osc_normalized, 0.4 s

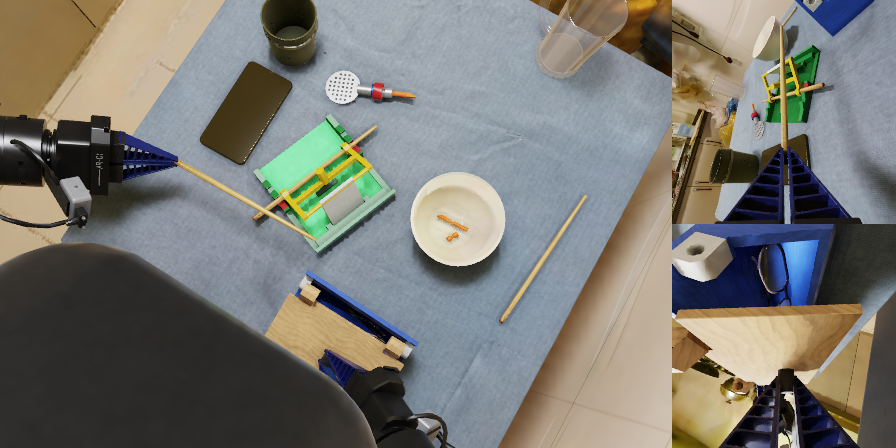R 124 -71 115, 32 64 -70, -91 2 -41, 15. L 239 258 99, 48 -80 -35, -62 -3 -78, 6. Camera 167 -56 904, 14 9 -99, 52 -85 0

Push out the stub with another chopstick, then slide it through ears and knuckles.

[-0.023, 0.005, -0.086, 0.030, -0.053, 0.006, 1.00, -0.145, 0.025, -0.046, 0.008, -0.060, -0.062, 1.00]
